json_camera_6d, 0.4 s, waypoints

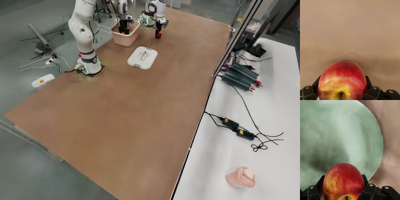R -280 -681 1495, -6 78 63, 76 44 -47, 68. L 92 -751 1609, -7 59 81, -35 74 -57, 76. Camera 868, 6 -59 -80
{"right": {"position": [-0.280, -0.681, 1.495], "rotation": [0.642, -0.451, 0.620, 0.765, 0.440, -0.471], "gripper": 0.068}, "left": {"position": [0.092, -0.751, 1.609], "rotation": [0.935, 0.320, -0.155, -0.350, 0.745, -0.568], "gripper": 0.076}}

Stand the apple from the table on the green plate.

{"right": {"position": [-0.280, -0.678, 1.496], "rotation": [0.645, -0.452, 0.616, 0.762, 0.434, -0.480], "gripper": 0.028}, "left": {"position": [0.092, -0.751, 1.609], "rotation": [0.935, 0.320, -0.155, -0.349, 0.745, -0.568], "gripper": 0.036}}
